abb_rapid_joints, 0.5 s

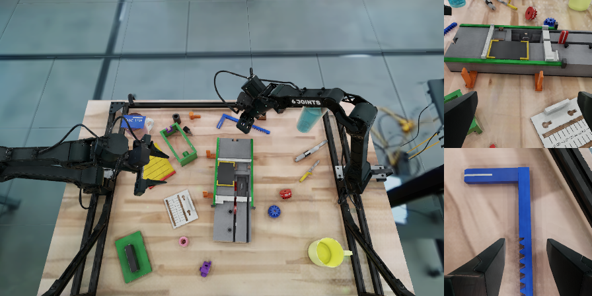R joints -38 117 78 -24 -7 -12, 285 -73 48, 20 45 -87, 91 -42 -1, 33. L joints 5 39 28 -24 4 2, 12 198 179, 2 -84 -54, -100 -2 0, 81. Camera -262 10 937, 42 0 -91, 0 -100 -1
T_ROB_R: MoveAbsJ [-37.5,117.1,78.2,-23.6,-6.6,-12.0], vmax, fine, tool0;
T_ROB_R: g_MoveTo 33.0;
T_ROB_L: MoveAbsJ [4.7,38.9,28.5,-23.8,4.2,2.5], vmax, fine, tool0;
T_ROB_L: g_MoveTo 81.0;

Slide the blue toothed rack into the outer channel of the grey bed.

T_ROB_R: MoveAbsJ [-37.3,119.6,79.3,-21.8,-6.4,-12.4], vmax, fine, tool0;
T_ROB_R: g_MoveTo 32.2;
